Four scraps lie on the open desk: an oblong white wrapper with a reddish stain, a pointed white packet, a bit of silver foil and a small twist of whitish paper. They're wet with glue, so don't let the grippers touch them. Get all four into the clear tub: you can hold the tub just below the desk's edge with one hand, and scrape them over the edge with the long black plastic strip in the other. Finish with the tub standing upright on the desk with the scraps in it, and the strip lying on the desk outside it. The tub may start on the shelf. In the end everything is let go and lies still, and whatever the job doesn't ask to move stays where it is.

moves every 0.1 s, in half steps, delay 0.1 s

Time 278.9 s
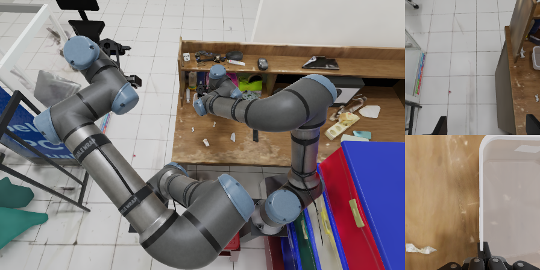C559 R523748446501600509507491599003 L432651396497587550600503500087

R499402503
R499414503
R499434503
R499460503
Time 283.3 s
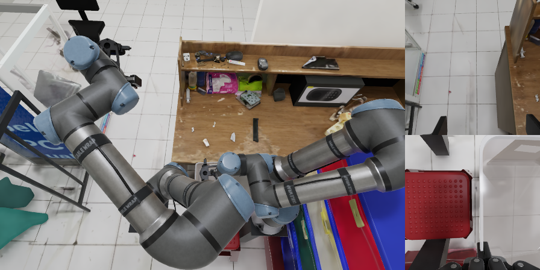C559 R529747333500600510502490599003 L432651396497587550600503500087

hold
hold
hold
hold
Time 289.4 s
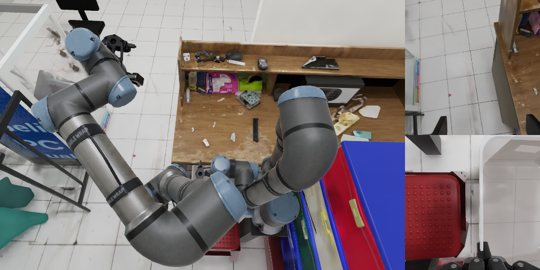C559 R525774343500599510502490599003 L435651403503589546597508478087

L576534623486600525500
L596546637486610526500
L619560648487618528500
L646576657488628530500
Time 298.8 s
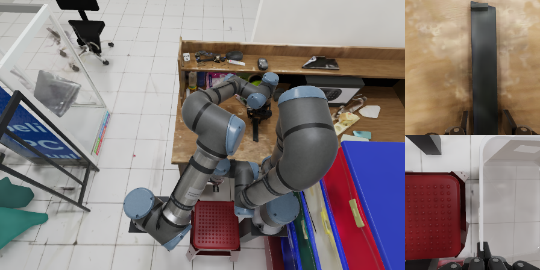C559 R525774343500600510502490599003 L585757430499600490401500511042

hold
hold
hold
L500502500500500500460
L500502500500500500460
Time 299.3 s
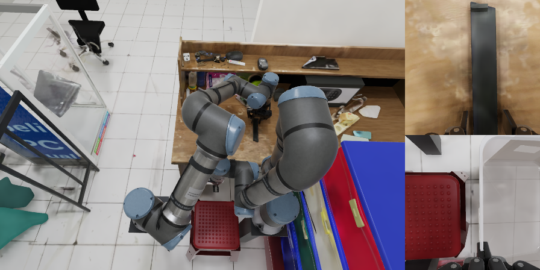C559 R525774343500600510502490599003 L585757430499600490401500511042

L500500500500500500460
hold
L500500500500500500472
L500500500500500500473
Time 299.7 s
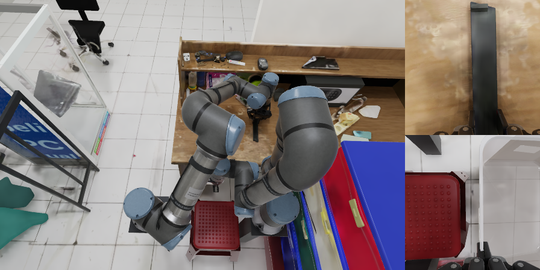C559 R525774343500600510502490599003 L585757430499600490401500511027

L500500500500500500472
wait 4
L500492500
L500484500
L500464500
L501446502
L501450502
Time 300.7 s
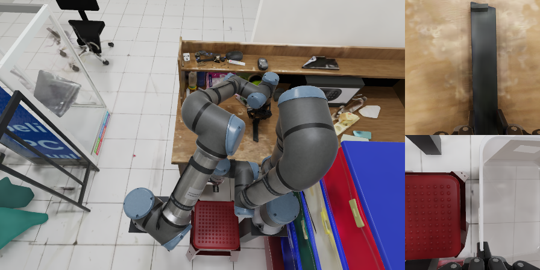C559 R525774343500600510502490599003 L585755430499599490401500511027

L501462502
L501476502
L501486502
L501492502
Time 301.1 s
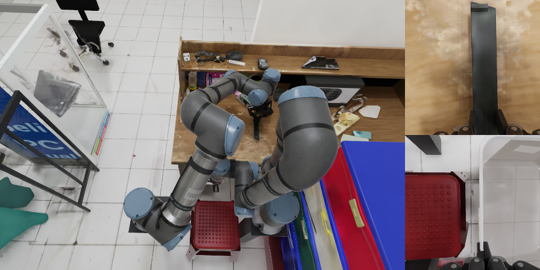C559 R525774343500600510502490599003 L585751430499599490401500511027

L501494502
hold
hold
hold
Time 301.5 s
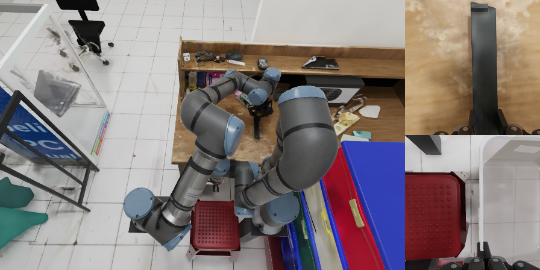C559 R525774343500600510502490599003 L585750430499600490401500511027

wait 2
L496502501500498500490
L481500507501490502490
L459498515501478502490
L433496525501464502490
L402492535503448501490
L374490541503432503490
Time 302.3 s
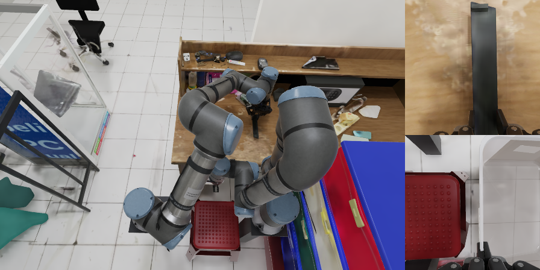C559 R525774343500600510502490599003 L580750433500600491400500501027

L347488542503418503490
L323488541503406503490
L302488536505396502490
L286490527505386502490
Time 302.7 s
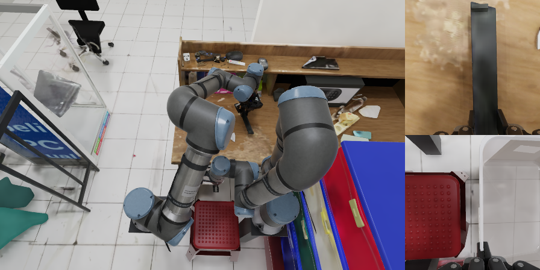C559 R525774343500600510502490599003 L561748438501600492406499467027

L273492515505378502490
L265494500504372500490
L261496485504368500490
L262500469504366500490
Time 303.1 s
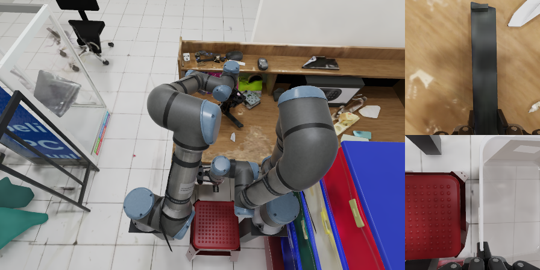C559 R525774343500600510502490599003 L534747440504600496434499425027

L269502452504366500490
L278506438504368499490
L291508427502370499490
L306512417503374497490
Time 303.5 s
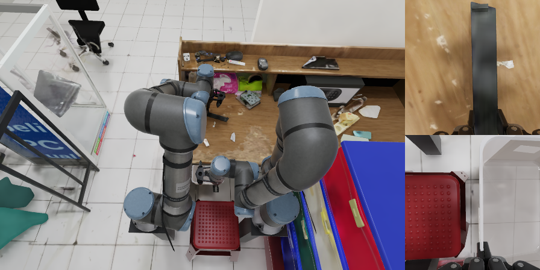C559 R525774343500600510502490599003 L506747435505600500484501401027

L326514411503382497490
L344516409503390497490
L366516411503400497490
L387516416501410497490
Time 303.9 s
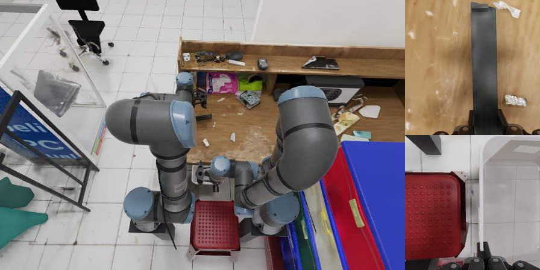C559 R525774343500600510502490599003 L485748425505600504532502405027

L408514425501424497490
L429512437501438497490
L450510452501456497490
L469508469500472500490
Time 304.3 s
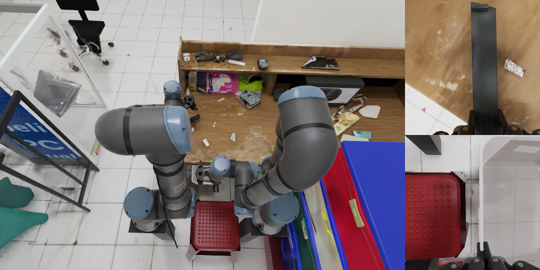C559 R525774343500600510502490599003 L475750416504600506559503419027

L482506481500484500490
L492504490500492500490
L496502495
L499502496
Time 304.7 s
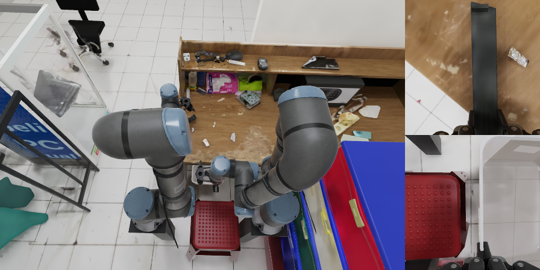C559 R525774343500600510502490599003 L473750414504600507564503423027

hold
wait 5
L500512500
L500524500
L500536500
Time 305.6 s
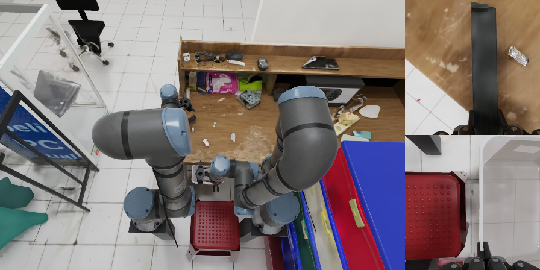C559 R525774343500600510502490599003 L473751414504600507565503424027

L500538500
L500534500
L501528497
L502520495
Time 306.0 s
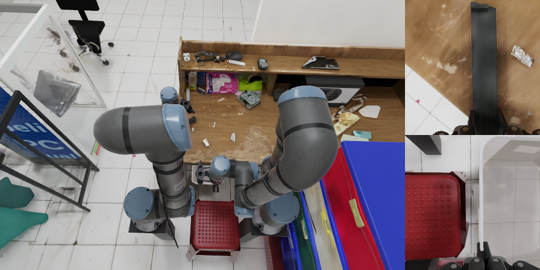C559 R525774343500600510502490599003 L473755414504600507565503424027

L505514492
L513510484
L521506477
L527504471
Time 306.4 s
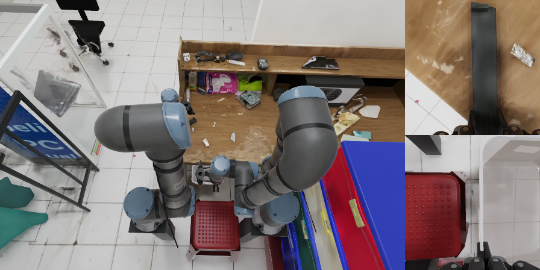C559 R525774343500600510502490599003 L474756413504600507565503424027

L530500465
L532500465
L533500462
L533500462
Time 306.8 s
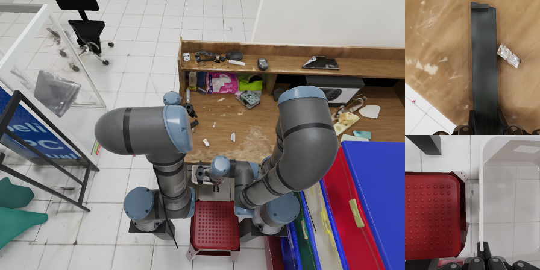C559 R525774343500600510502490599003 L477757409504600507565503424027

L530500465
L530500465
L530500465
L530500465
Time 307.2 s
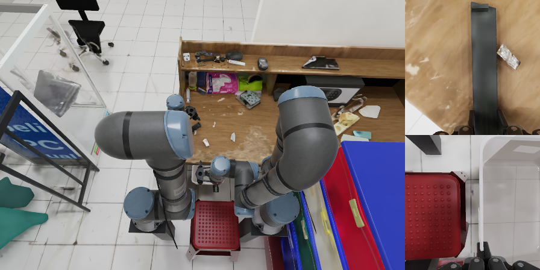C559 R525774343500600510502490599003 L481757404504600507565503424027

L532500465
L531500463498500501490
L533500462
L533500462
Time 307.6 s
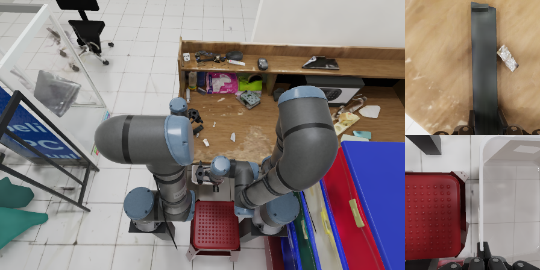C559 R525774343500600510502490599003 L484757400504600507565502424027

L530500465
L530500465499504503490
L530500467499510503490
L532500465499514503490
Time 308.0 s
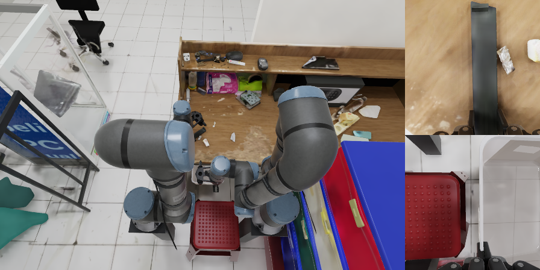C559 R525774343500600510502490599003 L488757396503600506564502423027

L531500469500516500490
L526500478500528500490
L522500485500540500490
L521500492500552500490
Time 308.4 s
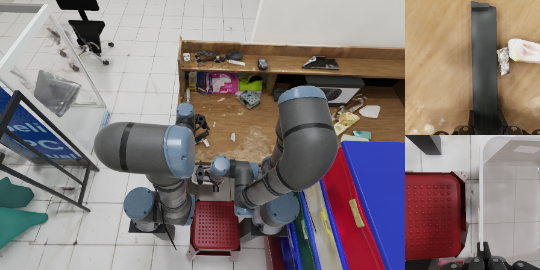C559 R525774343500600510502490599003 L491757393503600506557503418027

L519500495500560500490
L518500497500564500490
L518500497500566500490
L517500494498564501490
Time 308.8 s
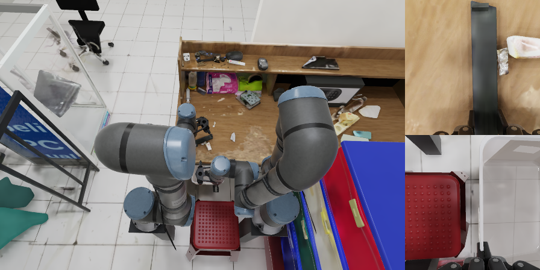C559 R525774343500600510502490599003 L493756392505600505535503407027

L516500492498564501490
L514500480498550501490
L512500470500536500490
L511500462500524500490
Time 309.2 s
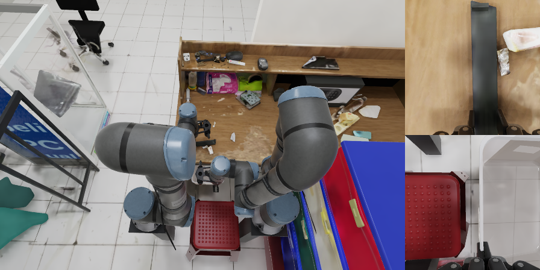C559 R525774343500600510502490599003 L495756391505600503512502401027

L508500454500516500490
L508500452500512500490
L507500457500508500490
L507500457500516500490
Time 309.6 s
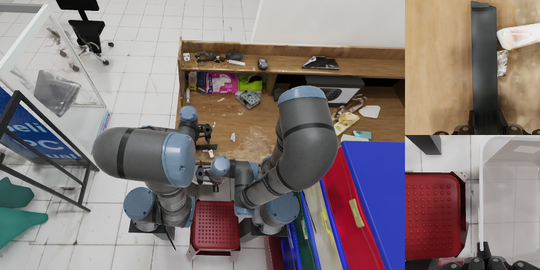C559 R525774343500600510502490599003 L496756385505600503506502400027

L507500457501522502490
L505500462501524502490
L504500460501520502490
L501500457500514500490
